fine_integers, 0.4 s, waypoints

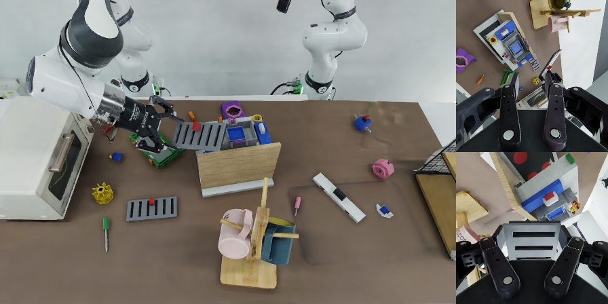R 547 -150 287, -10 74 -67, -89 23 39, 72. L 385 108 551, 45 -28 -85, 81 -27 52, 40. Camera 1031 -35 884, -58 3 -81, 1 100 2
54679,-14953,28669,-14145,21674,10482,7166,38459,10756,55114,21489,14909,2953,4002

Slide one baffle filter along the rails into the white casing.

48334,-7209,37481,-10124,21133,13440,3204,41648,4233,57954,17304,18812,3095,3976
